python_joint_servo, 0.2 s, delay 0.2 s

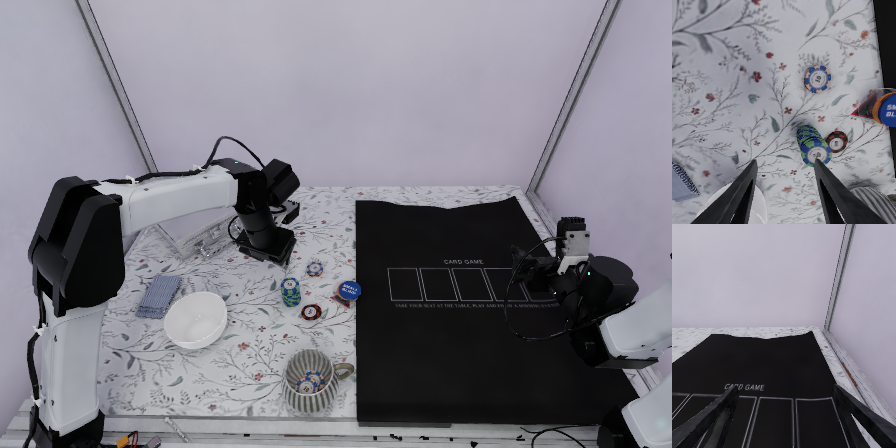R joints -3 91 13 71 -6 0, 378 -397 129, 99 7 -14, 6 -100 -2, 95. L joints -35 118 100 -60 -3 -12, 370 155 101, 17 -6 -98, -37 -93 0, 56. Camera -153 1 680, 74 3 -67, 2 -100 -2
right.servo_j([-0.045, 1.583, 0.234, 1.241, -0.107, 0.001])
right.gripper.move(0.095)
left.servo_j([-0.618, 2.052, 1.737, -1.052, -0.051, -0.217])
left.gripper.move(0.056)

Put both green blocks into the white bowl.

left.servo_j([-0.685, 2.068, 1.772, -1.126, -0.053, -0.276])
